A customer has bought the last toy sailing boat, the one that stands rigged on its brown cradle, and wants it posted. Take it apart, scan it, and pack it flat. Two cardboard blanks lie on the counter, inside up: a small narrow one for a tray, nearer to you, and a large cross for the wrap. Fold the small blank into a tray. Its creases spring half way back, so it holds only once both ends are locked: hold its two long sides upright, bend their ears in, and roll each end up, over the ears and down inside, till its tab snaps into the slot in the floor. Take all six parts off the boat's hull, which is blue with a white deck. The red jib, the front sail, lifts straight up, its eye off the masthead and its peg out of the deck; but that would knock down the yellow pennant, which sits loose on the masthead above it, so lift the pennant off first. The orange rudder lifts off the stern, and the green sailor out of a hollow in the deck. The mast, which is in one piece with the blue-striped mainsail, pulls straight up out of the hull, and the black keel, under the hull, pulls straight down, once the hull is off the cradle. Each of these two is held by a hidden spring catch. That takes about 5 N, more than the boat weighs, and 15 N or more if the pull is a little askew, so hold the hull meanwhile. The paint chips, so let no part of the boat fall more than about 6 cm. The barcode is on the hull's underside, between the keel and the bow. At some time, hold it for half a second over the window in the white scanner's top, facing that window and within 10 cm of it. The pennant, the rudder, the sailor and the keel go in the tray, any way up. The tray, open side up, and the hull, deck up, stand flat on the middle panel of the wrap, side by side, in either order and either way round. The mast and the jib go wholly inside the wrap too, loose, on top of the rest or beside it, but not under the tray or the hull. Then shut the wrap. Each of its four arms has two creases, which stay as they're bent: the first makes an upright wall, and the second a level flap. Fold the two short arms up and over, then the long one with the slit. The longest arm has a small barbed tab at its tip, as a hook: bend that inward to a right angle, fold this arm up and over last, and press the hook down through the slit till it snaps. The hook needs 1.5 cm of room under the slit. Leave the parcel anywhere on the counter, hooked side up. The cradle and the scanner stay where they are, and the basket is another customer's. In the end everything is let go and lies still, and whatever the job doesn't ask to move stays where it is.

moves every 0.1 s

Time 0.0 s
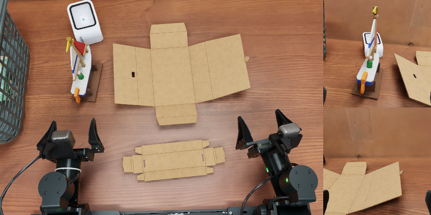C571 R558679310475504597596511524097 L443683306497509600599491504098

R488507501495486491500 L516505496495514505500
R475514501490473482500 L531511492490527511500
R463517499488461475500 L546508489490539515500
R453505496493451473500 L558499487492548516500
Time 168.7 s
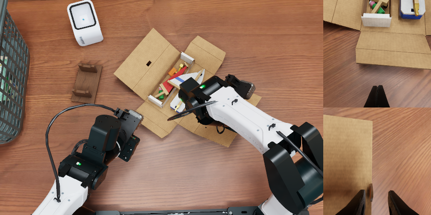C571 R557702314565574517571449451023 L478708306535574558585500447000

R487471518506482513500 L512528489499509500500
R498477533507470521500 L511529493498507500500
R510484538503457521500 L509530495497505501500
R519493533497449515500 L509530495496505501500
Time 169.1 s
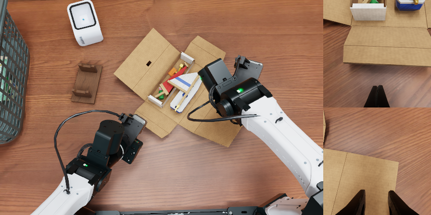C571 R555690329535581547591482462023 L480715307538573558583501445000

R510507533493442512500 L511524498496504501500
R499517535493438513500 L513520502497504501500
R485525541494438516495 L514515505498504500500
R475530546496439518495 L514512508498503500500
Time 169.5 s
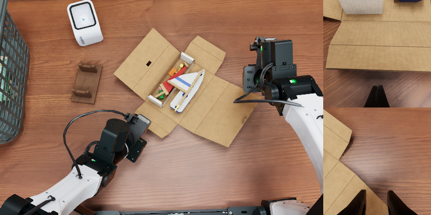C571 R562692345499584554600496508020 L482722308538574555583500444000

R466529556500441521491 L512506506498502500500
R462523563504444523493 L512499505
R462520566507448524492 L511494506
R463521565507450524495 L509494506
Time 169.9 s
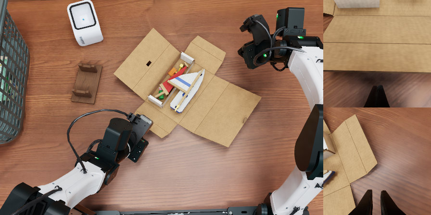C571 R556702368458581540583516554008 L483724308538576554582500443000

R465522559508455523500 L509495506
R468522556510459523500 L508495506
R468525535510470518494 L506496504
R469529519511480514494 L504497502
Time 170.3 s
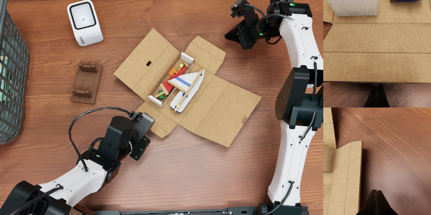C571 R549712384433571523555526579000 L485723309539575554581500442000

R471530502506488510500 L502499501
R474531499503493507500
R474533492498495506500
R477535486494496506500
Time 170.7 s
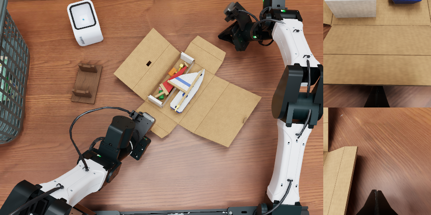C571 R545716387430567526550519585000 L485723310539575554581499442000

R482528487493497506500
R487523488493498506500
R489520489493498505500
R489519489493498505500
R489519489493498505500
